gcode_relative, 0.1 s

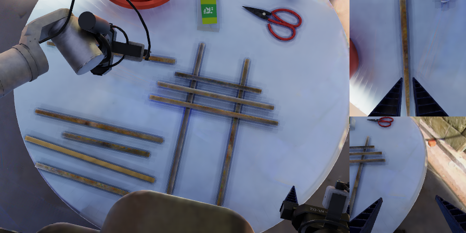R 244 -315 131, 71 0 -71, 1 -100 0, 103. L 495 229 49, 28 -13 -95, -96 -5 -28, 21. Camera 136 -15 1143, 21 5 -98, 21 -98 0

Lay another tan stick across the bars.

T1 G91 G1 X0.0 Y0.0 Z0.0 A0.0 B0.0 C0.0 S103.2
T2 G91 G1 X0.4 Y1.9 Z-1.0 A0.0 B0.0 C0.0 S21.2
